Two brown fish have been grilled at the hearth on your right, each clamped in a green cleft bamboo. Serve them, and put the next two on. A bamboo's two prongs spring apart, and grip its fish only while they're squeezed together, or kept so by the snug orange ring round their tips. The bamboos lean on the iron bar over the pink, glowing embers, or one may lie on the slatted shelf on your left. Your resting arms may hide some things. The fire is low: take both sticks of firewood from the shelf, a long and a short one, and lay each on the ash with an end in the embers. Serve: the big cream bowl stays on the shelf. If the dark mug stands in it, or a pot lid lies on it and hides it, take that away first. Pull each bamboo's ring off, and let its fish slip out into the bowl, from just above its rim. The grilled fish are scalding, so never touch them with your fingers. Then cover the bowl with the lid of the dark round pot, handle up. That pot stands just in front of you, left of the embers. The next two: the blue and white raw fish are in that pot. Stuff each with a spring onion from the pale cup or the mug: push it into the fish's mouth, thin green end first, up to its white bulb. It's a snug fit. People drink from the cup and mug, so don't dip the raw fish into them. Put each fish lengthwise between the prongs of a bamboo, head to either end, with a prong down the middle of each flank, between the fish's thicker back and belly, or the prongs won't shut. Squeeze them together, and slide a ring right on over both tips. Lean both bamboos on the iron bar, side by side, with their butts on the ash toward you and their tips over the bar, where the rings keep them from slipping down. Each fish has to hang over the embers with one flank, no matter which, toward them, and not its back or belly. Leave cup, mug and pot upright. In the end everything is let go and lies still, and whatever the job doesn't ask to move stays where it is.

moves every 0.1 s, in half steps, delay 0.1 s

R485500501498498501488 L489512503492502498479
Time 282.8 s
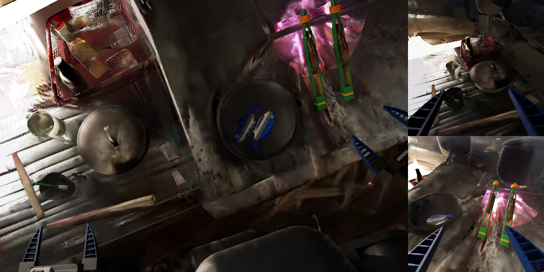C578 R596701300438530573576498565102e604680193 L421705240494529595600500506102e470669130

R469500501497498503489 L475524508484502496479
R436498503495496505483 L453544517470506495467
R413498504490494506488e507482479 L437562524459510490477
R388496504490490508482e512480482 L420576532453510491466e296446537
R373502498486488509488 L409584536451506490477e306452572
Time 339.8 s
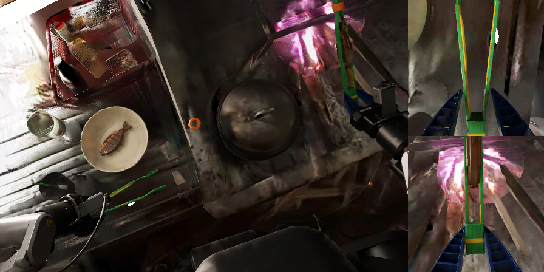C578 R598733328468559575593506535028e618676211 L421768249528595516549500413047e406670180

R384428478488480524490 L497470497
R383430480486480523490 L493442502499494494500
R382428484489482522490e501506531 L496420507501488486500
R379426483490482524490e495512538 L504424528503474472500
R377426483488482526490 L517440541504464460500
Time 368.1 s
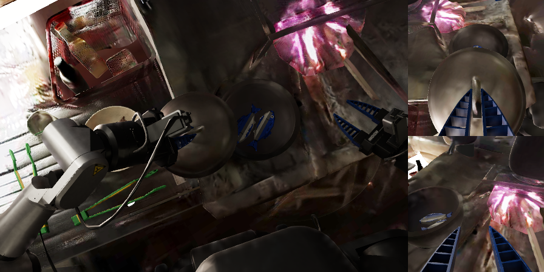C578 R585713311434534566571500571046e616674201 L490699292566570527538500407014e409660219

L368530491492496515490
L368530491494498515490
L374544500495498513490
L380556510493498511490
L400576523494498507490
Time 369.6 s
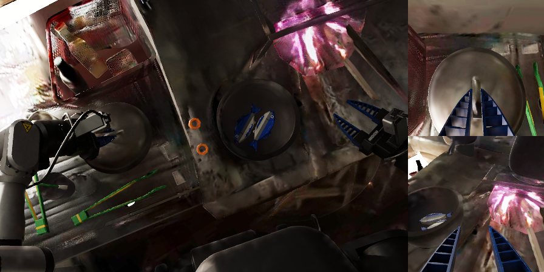C578 R585713311434534566571500571046e616674201 L437740300552582522540500408014e413665223

hold
hold
R485496501498498500495 L500500500502502500529
R471494499498496501495 L500500500500502500529
R441488498495494503492 L500500500500500498521
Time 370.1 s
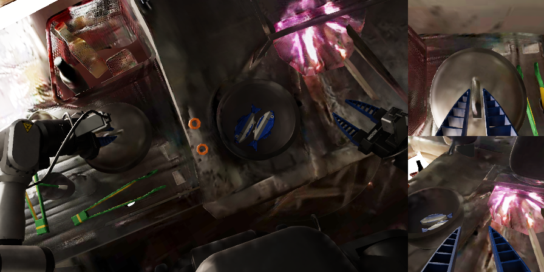C578 R583713312433535566570500571043e617674202 L437740300552582522539500408029e414665223

R420484497492492506495
R394474495494488509492
R384472497492488508494
R373468496492486508495 L495484497
R373468496492486508500 L489468495
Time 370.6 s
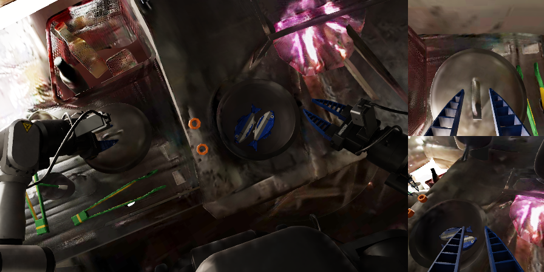C578 R560708312427535558565511575032e618674205 L437739300553582522539500408041e413665221

R371468496494486509500 L469454482501486494500
R371466496494484509500 L456448469503474488500e448474426
R371466496491484510500 L443478453506458483494e450488391
R371464496493486511500 L442510443505446479494
R371466496493486511500 L440524434504442474491
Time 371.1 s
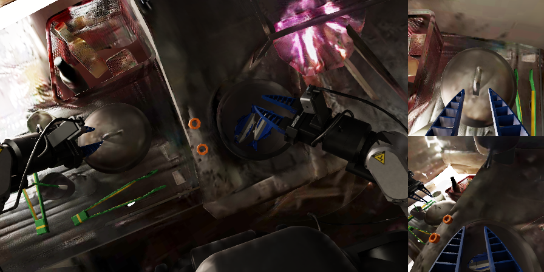C578 R529700311418533547555522580030e618677220 L427730295554575539560498420037e404662206

R371464496493486511500 L439520438507442473494
R373464496493486511500 L439520436507442473494
R372462494493486511500 L439520436506442475500
R387468497494488509500 L439518438506442475500
R402472497494488509500e424530552 L439520436507440473500
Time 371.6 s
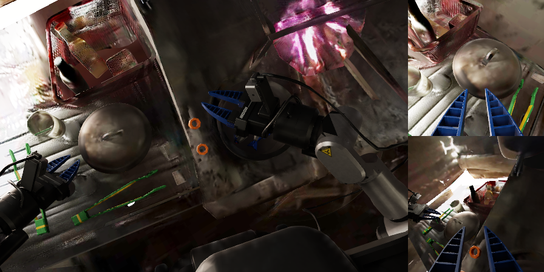C578 R498692311411529536544533583030e606685238 L411734281541559570591484461028e405665176

R433482498495492505500e441522533 L441520436507440473500
R453486499497496503500 L441518438507442473500
R477494501 L440516440509442473500
R492500500 L438518440509440473500
L444516443506444475500
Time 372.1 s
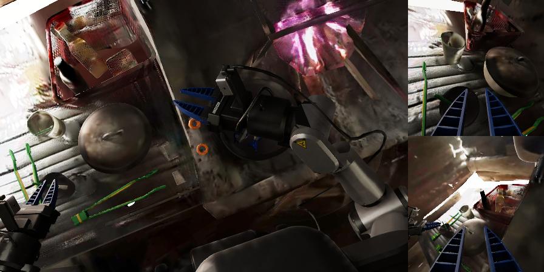C578 R485689311409527531539536585030e595689246 L395738266510546588592462510028e417671156

L447514446506448477500
L462510460506462483500
L474508471505474489500
L486502488501488494500
L497500497
